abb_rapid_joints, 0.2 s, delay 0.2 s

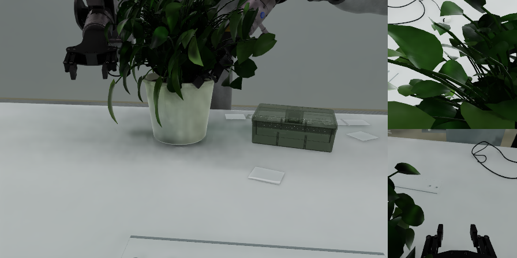R joints -8 10 -4 -120 9 42 3, 498 -182 157, 91 20 -37, 21 -98 -1, 45. L joints -51 43 67 -108 -66 49 6, 446 -1 134, 41 -58 -70, -83 -56 -2, 8. Camera 1047 41 245, -94 -7 -32, -8 100 1
T_ROB_R: MoveAbsJ [-8.1,10.5,-4.4,-119.8,9.4,41.6,3.4], vmax, fine, tool0;
T_ROB_R: g_MoveTo 45.0;
T_ROB_L: MoveAbsJ [-51.1,42.8,66.7,-108.3,-66.0,48.7,6.4], vmax, fine, tool0;
T_ROB_L: g_MoveTo 7.7;

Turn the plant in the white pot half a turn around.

T_ROB_R: MoveAbsJ [-10.6,11.2,-7.9,-128.1,8.8,50.7,2.9], vmax, fine, tool0;
T_ROB_R: g_MoveTo 43.4;
T_ROB_L: MoveAbsJ [-42.1,41.6,60.6,-115.1,-76.6,50.3,28.3], vmax, fine, tool0;
T_ROB_L: g_MoveTo 0.0;
